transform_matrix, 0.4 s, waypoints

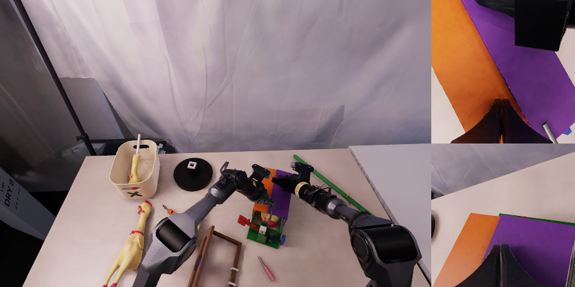R 467 -218 142, 79 26 -56, 1 -91 -41, 0. L 380 -134 139, 15 -57 -81, -75 -59 28, 0. Camera -63 51 894, 70 -1 -71, -3 -100 -2
right matrix: 0.614 0.012 0.789 0.467 -0.316 -0.912 0.260 -0.218 0.723 -0.409 -0.556 0.142; gripper: 0.000
left matrix: 0.642 -0.753 0.145 0.380 -0.570 -0.595 -0.567 -0.134 0.513 0.281 -0.811 0.139; gripper: 0.000

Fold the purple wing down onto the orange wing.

right matrix: 0.614 -0.005 0.789 0.468 -0.318 -0.917 0.242 -0.218 0.722 -0.399 -0.565 0.138
left matrix: 0.645 -0.753 0.130 0.377 -0.582 -0.594 -0.555 -0.124 0.495 0.283 -0.822 0.164
